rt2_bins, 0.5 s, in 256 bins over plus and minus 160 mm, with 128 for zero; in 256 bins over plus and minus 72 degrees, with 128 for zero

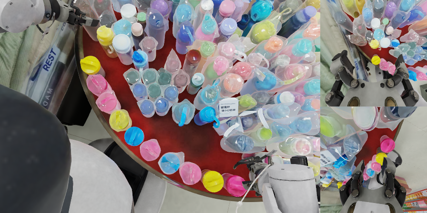R 240 -418 259, 7 -5 -100, -87 -50 -3, 51. L 457 245 353, 56 -8 -82, -15 -99 -1, 121. Camera 203 -135 944, 15 7 -99, 42 -91 0

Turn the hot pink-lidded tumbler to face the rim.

0 97 111 75 133 132 113 147 128 128 128 128 128 128 0
